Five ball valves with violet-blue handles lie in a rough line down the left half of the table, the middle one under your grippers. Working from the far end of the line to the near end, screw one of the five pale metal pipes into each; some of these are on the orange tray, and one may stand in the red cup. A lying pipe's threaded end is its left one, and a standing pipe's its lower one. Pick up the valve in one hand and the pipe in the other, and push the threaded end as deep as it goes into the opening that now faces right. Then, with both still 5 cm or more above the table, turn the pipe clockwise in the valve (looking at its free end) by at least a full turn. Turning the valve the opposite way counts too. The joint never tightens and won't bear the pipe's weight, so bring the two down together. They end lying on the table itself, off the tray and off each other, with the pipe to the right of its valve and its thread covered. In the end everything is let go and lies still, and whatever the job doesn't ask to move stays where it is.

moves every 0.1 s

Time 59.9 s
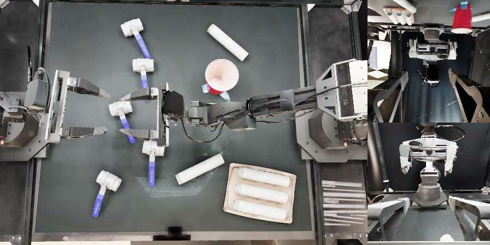C581 R470668281400495502498491400067 L462653280597523496503504600066

R504500505500501499485 L501502502500500501491
R507500510500502499485 L501504505500499501491
R513498519499504498491 L503507510500498502494
R518493527498505498500 L503510515500497503500
R521489531498506498500 L503511517499497503500
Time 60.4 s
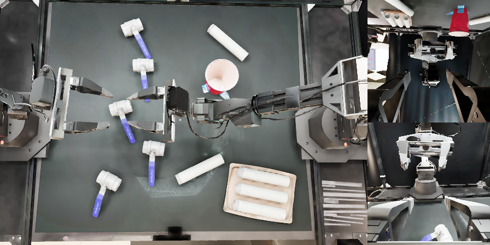C581 R474671286400500506494491401053 L463656283597526498501505600058

R522490531498506498500 L503511517499498502500
R523490529498506498500 L503511519500497502500
R524490529498506498500 L503511519499497503500
R525491529498507498500 L502511520499496503500
R526491530498507498500 L502511521499496502500
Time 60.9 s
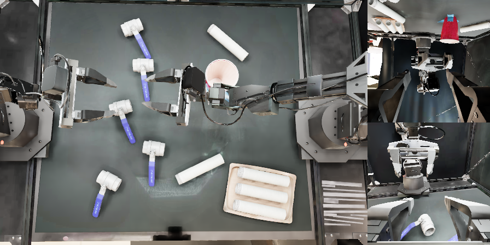C581 R485670297401506514486489402053 L464661291595530502497505600058

R527493530498507498500 L502510523500495502500
R527493531498508497500 L501512524499495502500
R528495530498508497500 L500512525499495502500
R529496530498508497500 L500512526499495502500
R530497530498508497500 L499512527500494503500
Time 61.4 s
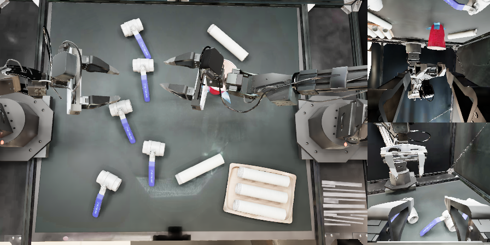C581 R497670309404513524474488404053 L465668301593535508490504599058

R530498530498508497500 L499512528500494503500
R531499529498509497500 L499510530500494502500
R532500529498509497500 L500508532500494501500
R533501529498509496500 L499507534501494501500
R534502529498509496500 L499506534501494501500
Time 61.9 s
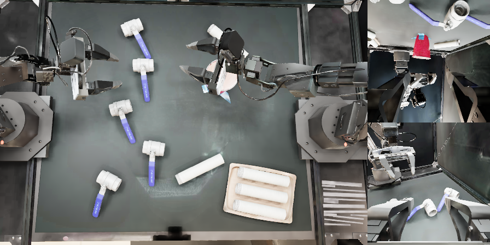C581 R510672320409520535462488408053 L463675313590541516481504598058

R534504528498510496500 L498507535501494501500
R535504527498510496500 L498507536501493500500
R535506526498510496500 L496507537501493500500
R536507526499510496500 L496507537501493500500
R524505518499507497500 L498502527501495499500
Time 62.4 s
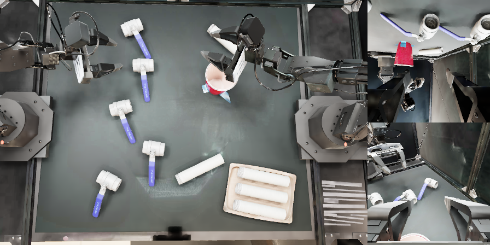C581 R525675330416527546449488415053 L461682327586545524472502596058

R523507516499507497500 L497503527501496500500
R528512517499507496500 L496505531501495500500
R523510515500506497500 L496502527501496500500
R525513516500507496500 L495502527501495499500
R527517515499507496500 L495503530502496499500
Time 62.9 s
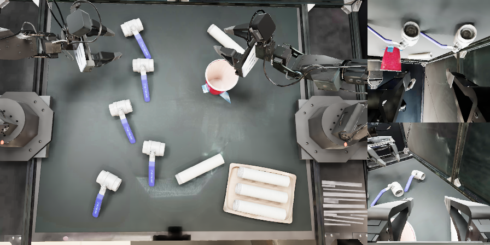C581 R535680335422533553441490420053 L458687337583547528467502594058

R525517513499507496500 L494504529502495499500
R527519514499507496500 L493503530502495499500
R528524511499506495500 L493504531502496499500
R529526511498507494500 L492504532502495499500
R528528509498506493500 L492503530502495499500
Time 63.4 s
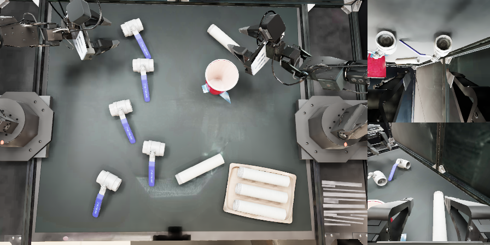C581 R547688339430539559433494426053 L455693348580549534461501592058

R525527506498506494500 L493502527502496499500
R522523505499505495500 L494500524503497499500
R514519505499504497500 L499502519503498498500
R507516505 L505503513502498498500
R502513504 L507503509502499498500
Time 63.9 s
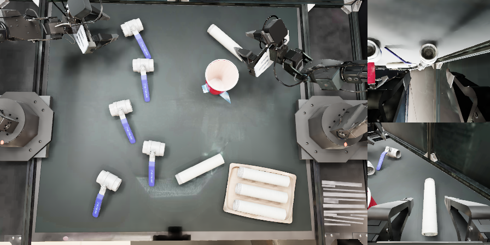C581 R552696340434543562430496429053 L453698355578550537458500591058

R501511504 L507501508502499498500
R501509503 L508499506502500498500
R501507503 L508496505502500498500
R501506503 L508496505502501498500
R501507504 L508497505503501497500
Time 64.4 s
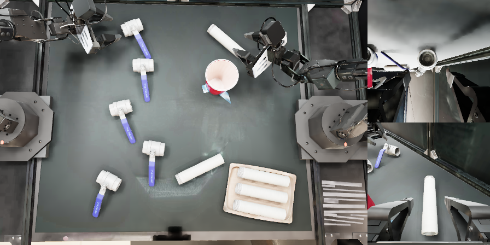C581 R552699341435544562430496429053 L454702356578551537457500590058

R501508504 L508497505503500497500
R501506504 L507496504502500498500
R500503504 L506493504
R500501504 L505492504
R501501503 L504491504502500498500
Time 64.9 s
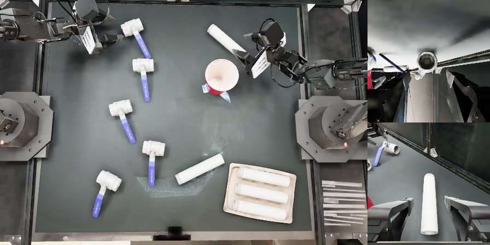C581 R552700341435544562430496429053 L455703356578550537457500590058

R501501504 L504492503502501498500
R500501504 L504491503502500498500
R500500503 L503493502
R499499502 L502493501
R499498502 L501494502
L501495501
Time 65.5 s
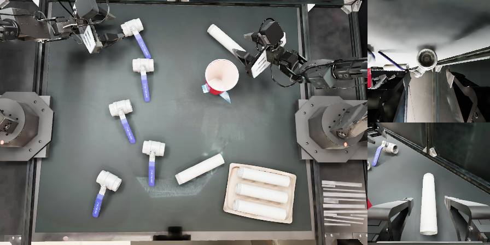C581 R552700341435544562429496429053 L456702357579549538457499590058

L501497501
L500498501
hold
hold
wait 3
R498508502 L507509502500501500500
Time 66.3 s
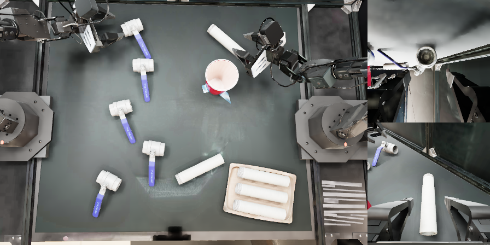C581 R552700342435544562429496429053 L456701357579548538457499590058

R496515504 L512516505
R496515504 L512518504500502500500
R496513503 L510518503
R496513503 L509516503
R496512502 L509515503
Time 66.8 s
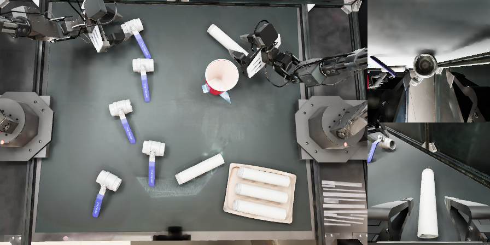C581 R551707343436544562429496430053 L461706359580547537459498591058

R497509502 L507512501
R498508501 L506510501
R499508501 L505509500
R499509500 L505510500
R499508500 L505509500
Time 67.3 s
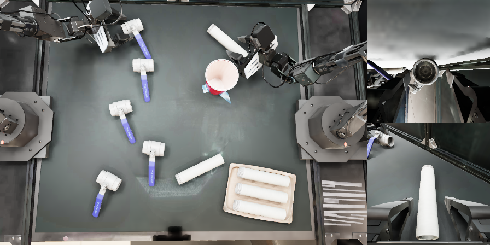C581 R550711344436544563429496430053 L464708360580547537459498591058

R499507500 L505509499
R498504500 L503507499
R500503500 L501506499
R500501498 L500505499
R500500499 L500505499
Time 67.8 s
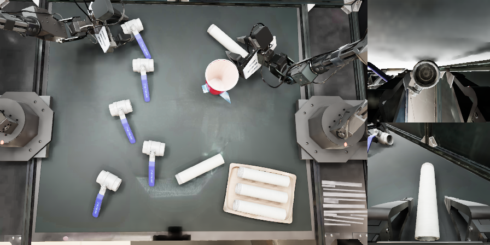C581 R550712344436544563429496430053 L464709360580547537459498591058

L500505499
L500505499
L500504499
hold
hold
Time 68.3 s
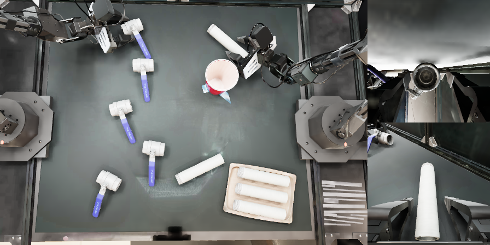C581 R550712344436544563429496430053 L464710360580548537459498591058

hold
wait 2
R500500499500499500460 L500500499499500500460
R501501499500499500460 L500500500499500500460
R501501500500500500461 L500500500499500500460
R501500500499500500468 L499500500499499500460
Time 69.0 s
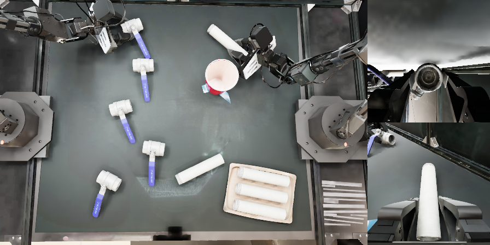C581 R549712344435544562430496429032 L465710360580548536459499591042

R501501500499500500468 L499499500500499500460
R501500500499500500468 L499500501500499500460
R501498500 L499497500
R501496499 L500493500
R501490499 L499488500
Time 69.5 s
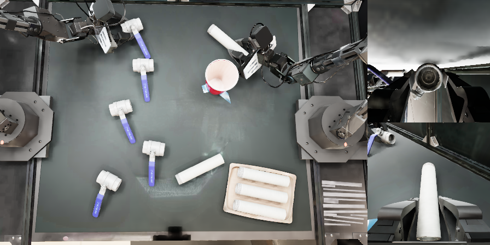C581 R549712344435545561430496429032 L465710360579549536459500591042

R501485498 L499483499
R500474499 L500473500
R498464501 L501465501
R498471501 L501472500
R498483501 L501482500
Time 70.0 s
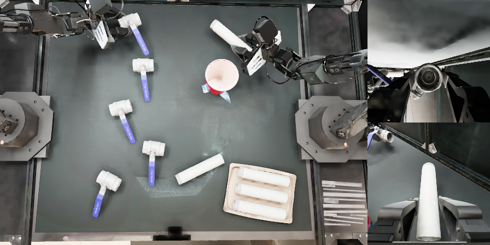C581 R550704344436546561429496429032 L464703360579549536458500591042

R497491500 L501490500
R497492501 L502492500
R497492501 L502491500
R497492500 L502492500
R497494501 L501494500
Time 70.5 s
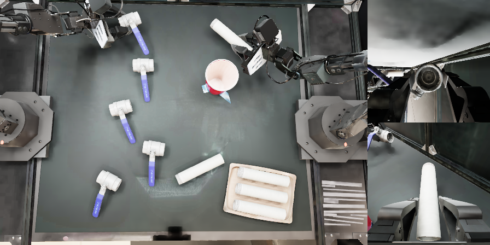C581 R550703344436546561429496429032 L464701360579549537458499591042

R498496500 L501496500
R498498500 L501498499
R498498500
hold
R498499500
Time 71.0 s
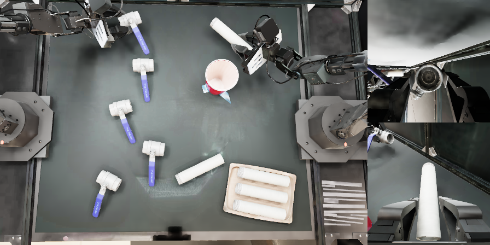C581 R550702344435545562429496429032 L465700360580548537458499591042

hold
hold
hold
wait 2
R501495499504498500490 L504496495497499498490
R501490498508496501490 L507492489495498496490
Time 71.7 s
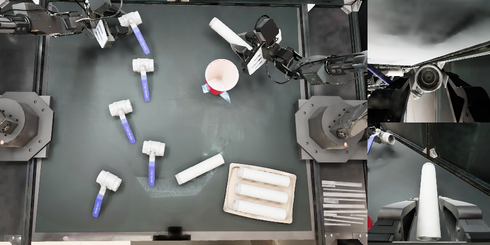C581 R549701344434542562431497428032 L465700359580547537458501591042

R503482495514493501490 L514487479491497491490
R505477491518492502490 L517483473489495488490
R506474490520491502490 L519479469487495487490
R505473489520491502490 L518478468487495486490
R503473489521491503490 L516479470486495486490
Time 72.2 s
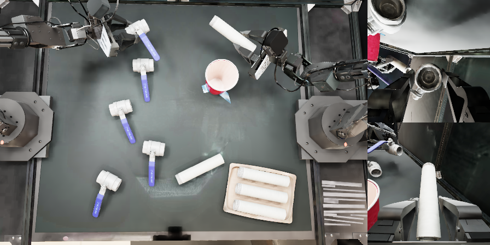C581 R549691340424524561441514421032 L471693349585539535454523586042

R502473488521491503490 L515479471486495486490
R500473487520491503490 L514479472486495486490
R499474487520492502490 L513478472486496486490
R496474488520492503490 L512478472486496486490
R495475487520491503490 L511478473487496486490
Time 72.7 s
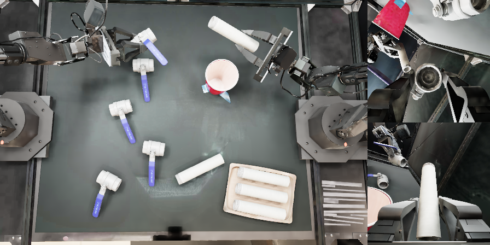C581 R547678335415501553451537421032 L476683336590527534456552574042

R494476487520491503490 L510479474487497486490
R493477488520492502490 L510479475486497486490
R491477488520492503490 L509478477486497486490
R489477488520492503490 L508478477486497487490
R489476489520492504490 L507478477487498487490
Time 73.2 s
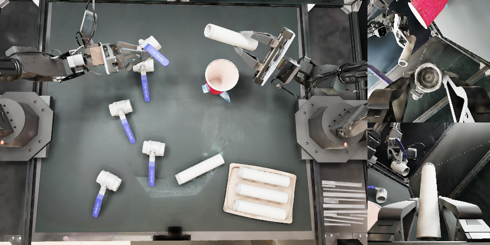C581 R543666327409481536460560430032 L480674325593514534467575557042

R489479489519492504490 L507479478487498487490
R489480490519493504490 L506480479487498487490
R488481491518493503490 L505480480487498487490
R488482490518493503490 L504480481487499488490
R489483489518493503490 L503481482487499488490
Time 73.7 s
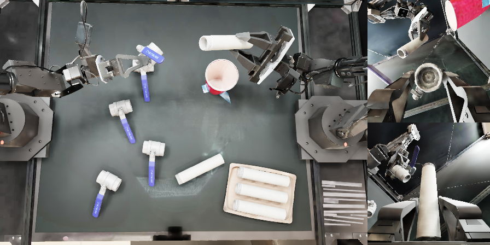C581 R537654320407466512464578448032 L482663315593501536486592535042

R489483490518493504490 L503481483488499488490
R489484491518493504490 L503482483488499488490
R489485491518494504490 L503482483488499488490
R489485491518494504490 L502482483488499489490
R489486492518494503490 L502482484489500489490
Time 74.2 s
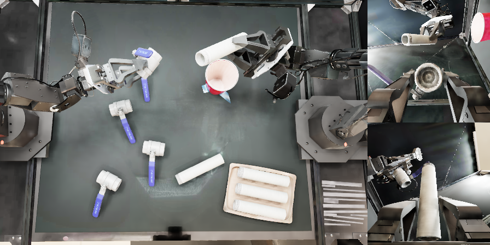C581 R533646314409458492463587467032 L482656308591491539503599517042

R489486492517493503490 L502481484489500488490
R490486492517493504490 L503479485489500488490
R490485493518494505490 L503478484489500488490
R490486493518494504490 L504476485489500487490
R490486493518494504490 L504474484489500487490
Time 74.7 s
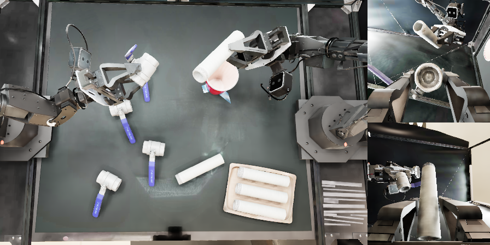C581 R529638307416459466459591490032 L481648301588482544523597495042

R490487493518494504490 L503474484489500487490
R491486492518493505490 L503474483489500487490
R491487492518493505490 L502475483489500487490
R491487491518493505490 L502474482489500487490
R492491494514495503490 L502480485491501489490
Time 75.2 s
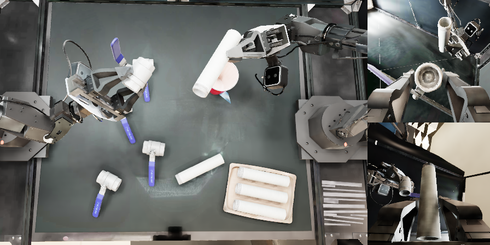C581 R526632302424466444452587511032 L480639294583474550541588477042

R494493497511497503490 L502484487493501491490
R495496501514503507490 L504490492489504491490
R496498503519508513490 L505493494484507488490
R496499505529514521490 L506497496473512482490
R496499505538518527490 L507497495465515477490
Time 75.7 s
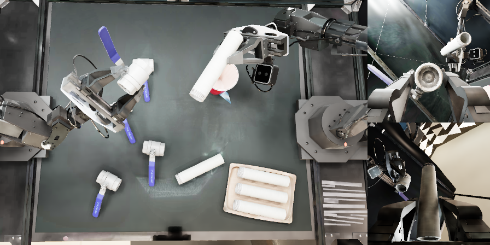C581 R526631300426471439441571538032 L480636292582473551553569452042

R496500506541520530490 L508498495461517475490
R496500507542520531490 L509500493460518475490
R496500507542520531490 L509501493460518475490
R496500507543520531490 L509501493460518475490
R496500507535517525490 L509501493468515479490
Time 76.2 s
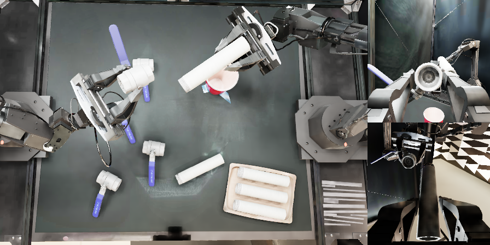C581 R525634298422475442443488581032 L481635289583472549548490413042

R496500508526514520490 L509500494475512484490
R493499509514509512490 L510500495488507491490
R490499509505506505490 L511499496497503496490
R488498508501504502490 L512499497
R488498507500503502490 L512498497
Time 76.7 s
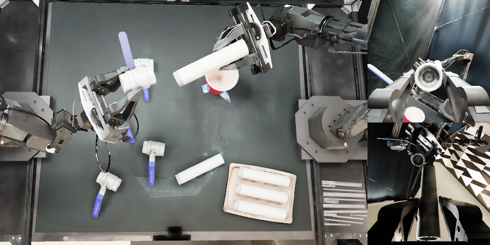C581 R524635299421475444452467581032 L482635288583471549540470414042

R488498507500503502490 L511498497
R488498507500503502490 L511499498502500500490
R490498508500503502490 L510500499
R493498507500503502490 L510500499
R495498508499503501490 L509500499
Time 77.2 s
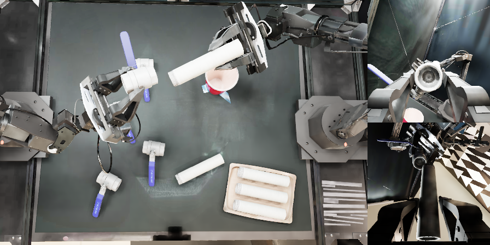C581 R521635299421475443452466581032 L483634287582471549540470414042

R495498507499503501490 L508500499
R495498507499503501490 L508501498
R495498507500503501490 L508501498
R497499505 L506500499
R498500503 L504499499
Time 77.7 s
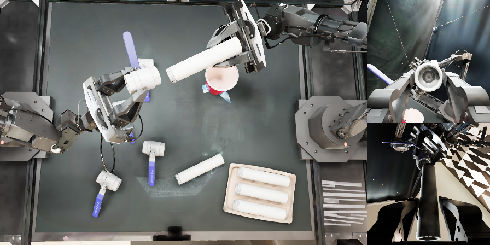C581 R520634300421475445454466582032 L485634287582470548540471413042

R499500502 L502499500
hold
hold
hold
R496500500
R492500499500500501490
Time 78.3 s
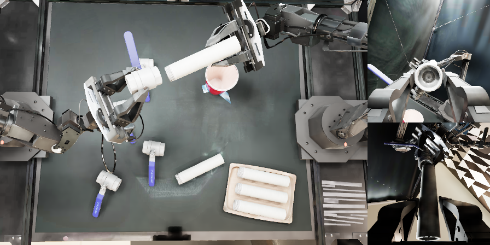C581 R519634301420474446455466582032 L485634287583470548540471413042

R490500497
R491500495
R493499495
R494499496
R496495497
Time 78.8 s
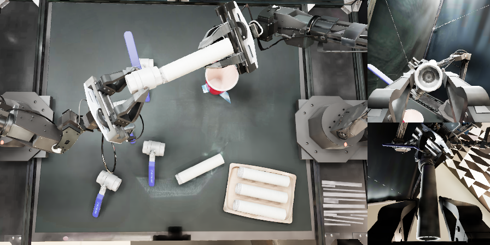C581 R516634299420474446455466582032 L485634287583470548540471413042

R499492496501500501490
R501490497
R502489496
R502488495
R502488495
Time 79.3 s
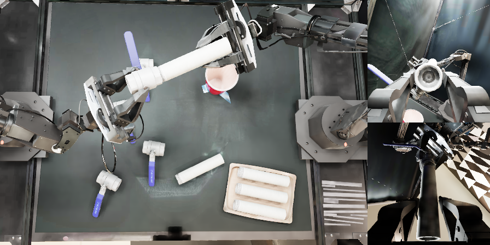C581 R515633299420474446456465583032 L485634287583470548540471413042

R501494496499499502490 L499503500501500499490
R500499496497499502490 L498505500502500498490
R501500496498499502490 L498505500
R500503496497499503490 L498507501502500498490
R500505496497499505490 L498506501502500496490
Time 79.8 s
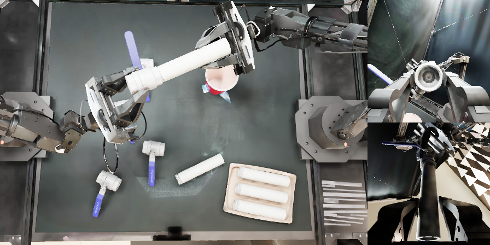C581 R514633299421470446457465583032 L485634287581465547539472412042

R500507496496499506490 L497507501503500496490
R500507497496499506490 L497508501503500496490
R499506499496499506490 L498508501503500496490
R499505500497499506490 L498507501503500496490
R499504500498499504490 L499505501502500497490
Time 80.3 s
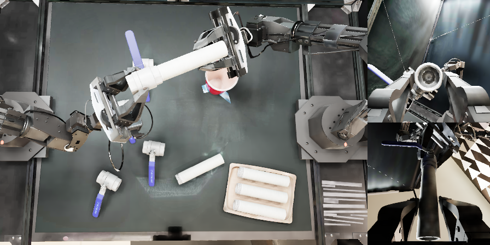C581 R513636299424461448460465584032 L486634288577456546537472411042

R498504499 L499503500
R499502498 L499502499
R499501498 L499502499
R499501497 L499502499
R499501497 L499502498
R499501497 L500502499
R499501497 L499502499
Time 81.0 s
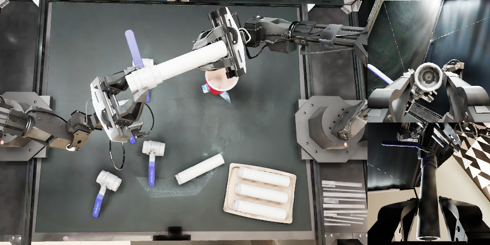C581 R513636299425459448460465585032 L485634288577455546537472411042

R499501498 L499502499
R499502498
hold
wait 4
R502500503496500498490 L500499502503499501490
R504499507492499496490 L499497504507498502490
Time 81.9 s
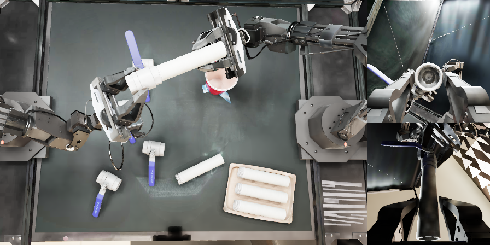C581 R513636299425459448459466585032 L485635288577455545537474411042

R505497511485498493490 L501496506513497505490
R506494515481497492490 L502494509517495507490
R506493518480497491490 L503493511519495508490
R506493518479497490490 L503492511520495508490
R506494517479497490490 L503493510520495509490
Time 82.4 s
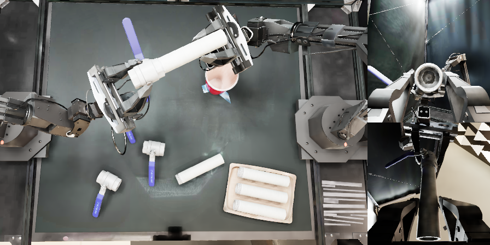C581 R514635303423456454451493587032 L487634291580454538543499410042

R505494516480497490490 L502494510520495509490
R505495516480497489490 L502494510519495509490
R505496516480497489490 L502496510519495509490
R505498515480497489490 L502497509519495510490
R505500515480497488490 L501499509520495510490
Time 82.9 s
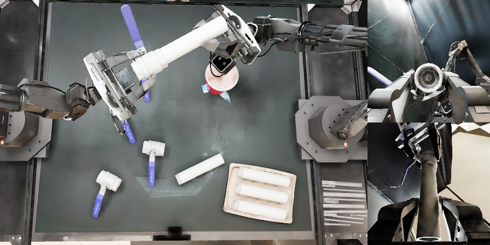C581 R514633310418457462448531579032 L488635297585457529546535418042

R504502514480497488490 L501500508520495510490
R504504514480498488490 L501501509519495510490
R504506513480498488490 L500503508519495511490
R503508512480497487490 L500505508519496511490
R503510512481497487490 L499507508519496511490
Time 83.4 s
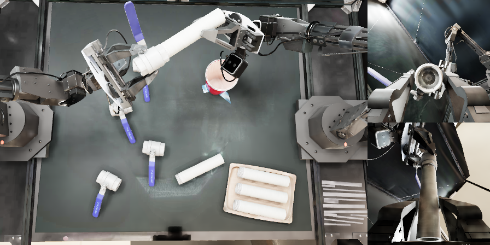C581 R514634315412464470453562562032 L488638301591465523541563434042

R503511512481498487490 L499507508519496511490
R503513511481498486490 L498509507519496512490
R503514510481499486490 L498510508519497512490
R503516510481499486490 L497512508519497512490
R503517510480499487490 L497514508519497511490
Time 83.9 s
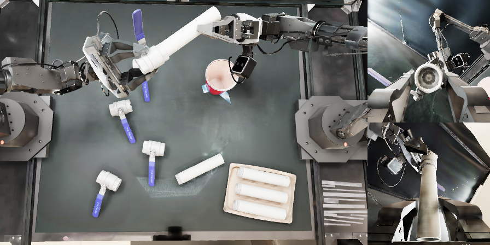C581 R513640319406476475467586540032 L487645305596478518527586456042

R502519509480500487490 L497515507519498511490
R502520508481500486490 L496516508519498511490
R502521507481501486490 L495518508519498512490
R503521507481501487490 L495517507520499512490
R502522504480501487490 L495520508519500512490
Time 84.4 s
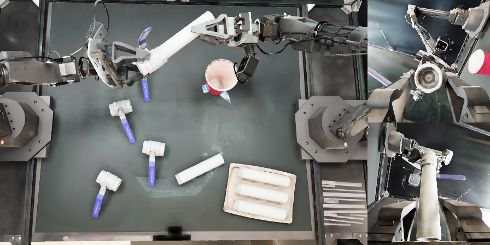C581 R511648322403490480487598513032 L485654308599494514509598481042

R501524502480501486490 L495522508519500512490
R501525501480502486490 L495522509519501512490
R501526502480503486490 L495523508519501512490
R501526502480504487490 L496520510519502511490
R501526501479504487490 L497518512519502510490
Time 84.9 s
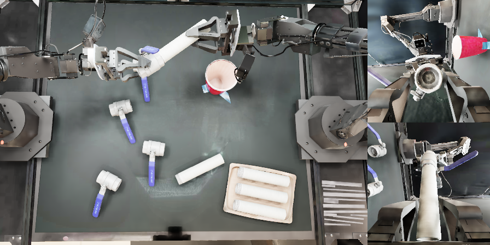C581 R509657324401504484506599488032 L483663310599508510491599506042

R502525501479505487490 L497517512520503510490
R501524501479505487490 L497517512520503510490
R501520501480506489490 L498514513520504509490
R500516500480506490490 L498513513520504509490
R500513500480507491490 L498511513520505509490
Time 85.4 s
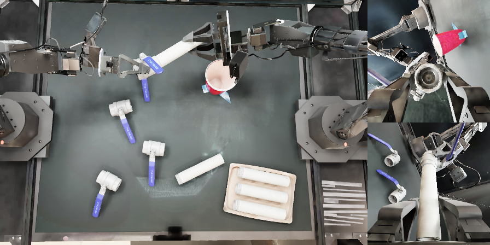C581 R508668325403520489523586455032 L481672312597525505475589538042

R500509500481508491490 L497511513520505508490
R500507500481509492490 L497509513520506507490
R500505499481509492490 L498507514520507507490
R500502498482509493490 L499504513520507506490
R500500498482509494490 L499503513521507505490
